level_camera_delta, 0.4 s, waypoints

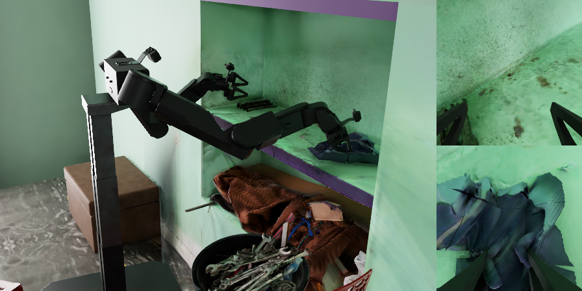R 454 589 1569, 61 79 -5, -12 2 -99, 42. L 119 489 2068, 98 20 -1, -6 27 -96, 99. Camera 626, 0 34 94, 100 0 0

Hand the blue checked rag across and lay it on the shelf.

R489489499499490504458 L507493489507509494500
